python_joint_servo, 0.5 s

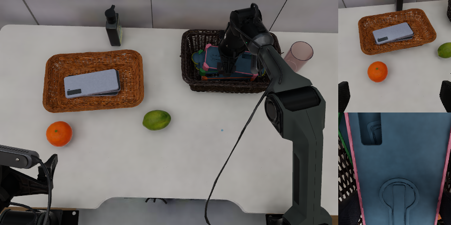R joints 15 139 -120 0 68 112, 496 -166 71, 9 7 -99, -99 10 -9, 80. L joints -2 19 -36 -6 65 5, 131 281 291, 74 -12 -67, -15 -99 2, 100. Camera 3 1 907, 35 0 -94, 2 -100 1
right.servo_j([0.255, 2.423, -2.087, -0.004, 1.181, 1.961])
right.gripper.move(0.080)
left.servo_j([-0.039, 0.327, -0.637, -0.099, 1.135, 0.096])
left.gripper.move(0.100)

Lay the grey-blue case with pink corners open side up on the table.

right.servo_j([0.256, 2.332, -2.030, 0.001, 1.156, 1.954])
right.gripper.move(0.039)
